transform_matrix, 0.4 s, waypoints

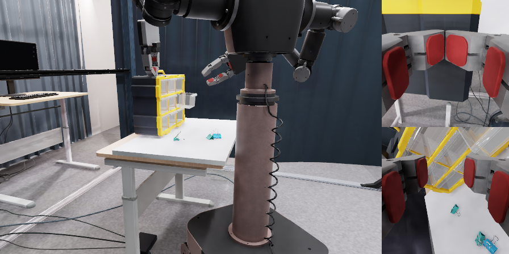R 459 -20 294, 33 79 -51, 26 -60 -76, 54. L 462 285 311, 11 -9 -99, -70 70 -14, 3. Camera -808 679 355, 88 -42 -23, -43 -90 0
right matrix: 0.905 0.261 0.335 0.459 -0.122 -0.596 0.794 -0.020 0.407 -0.760 -0.507 0.294; gripper: 0.054
left matrix: -0.705 -0.701 0.107 0.462 -0.709 0.699 -0.095 0.285 -0.008 -0.143 -0.990 0.311; gripper: 0.003

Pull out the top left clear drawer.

right matrix: 0.880 0.153 0.449 0.448 -0.404 -0.254 0.879 0.076 0.249 -0.955 -0.162 0.295
left matrix: -0.706 -0.701 0.103 0.462 -0.709 0.700 -0.090 0.285 -0.009 -0.137 -0.991 0.307; gripper: 0.004
